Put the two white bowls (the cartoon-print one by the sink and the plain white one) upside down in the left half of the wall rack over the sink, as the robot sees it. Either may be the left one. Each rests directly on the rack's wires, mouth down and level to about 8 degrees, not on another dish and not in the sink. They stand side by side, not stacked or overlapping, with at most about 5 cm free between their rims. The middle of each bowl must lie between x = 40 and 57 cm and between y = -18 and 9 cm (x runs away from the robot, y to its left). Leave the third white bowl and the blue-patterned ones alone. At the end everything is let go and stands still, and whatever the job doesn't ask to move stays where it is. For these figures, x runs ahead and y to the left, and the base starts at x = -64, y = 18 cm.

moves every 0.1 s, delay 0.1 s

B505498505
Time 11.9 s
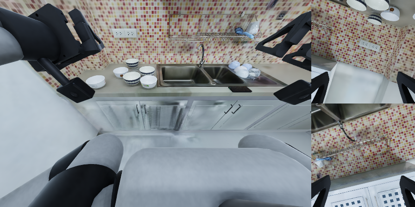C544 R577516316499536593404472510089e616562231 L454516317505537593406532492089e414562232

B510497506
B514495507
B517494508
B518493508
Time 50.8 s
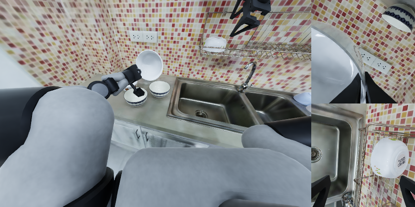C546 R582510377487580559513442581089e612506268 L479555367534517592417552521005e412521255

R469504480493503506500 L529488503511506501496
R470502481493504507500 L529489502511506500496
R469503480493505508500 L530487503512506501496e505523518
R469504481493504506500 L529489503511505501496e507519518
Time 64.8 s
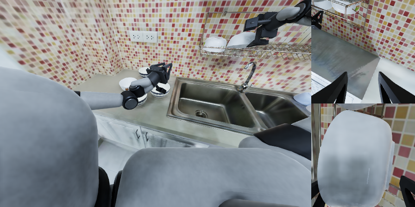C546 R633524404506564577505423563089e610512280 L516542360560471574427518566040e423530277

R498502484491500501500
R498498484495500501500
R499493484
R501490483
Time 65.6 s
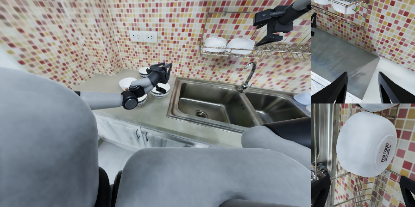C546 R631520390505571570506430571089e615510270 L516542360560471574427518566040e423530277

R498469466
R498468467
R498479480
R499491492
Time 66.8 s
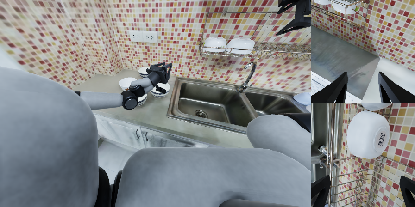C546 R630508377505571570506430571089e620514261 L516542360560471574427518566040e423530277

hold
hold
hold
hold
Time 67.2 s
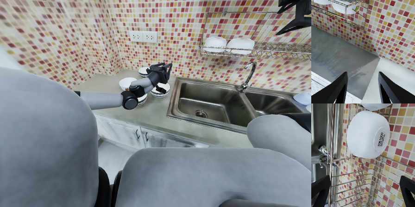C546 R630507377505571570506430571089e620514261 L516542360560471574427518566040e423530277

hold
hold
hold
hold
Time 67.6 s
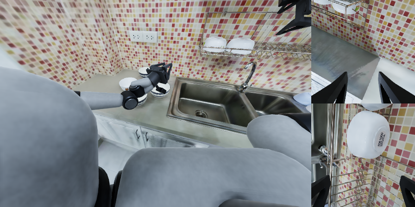C546 R630507377505571570506430571089e620514261 L516542360560471574427518566040e423530277

hold
hold
hold
hold
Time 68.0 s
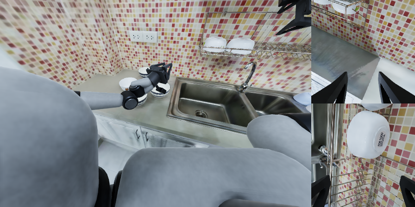C546 R630507377505571570506430571089e620514261 L516542360560471574427518566040e423530277

done
